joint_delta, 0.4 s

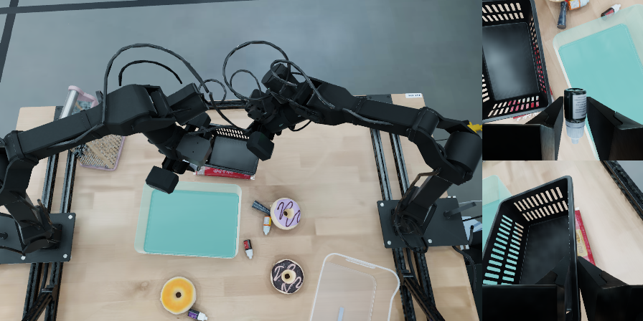R joints -35 100 72 -26 -20 -5, 217 -63 141, 5 65 -76, 92 -33 -23, 6. L joints 24 108 104 -72 15 48, 119 69 192, -15 -31 -94, -89 45 0, 19. Camera -162 -29 949, 35 -1 -94, -4 -100 0

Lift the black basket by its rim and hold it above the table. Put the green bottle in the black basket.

R507509514498503502494 L508529544475507533482
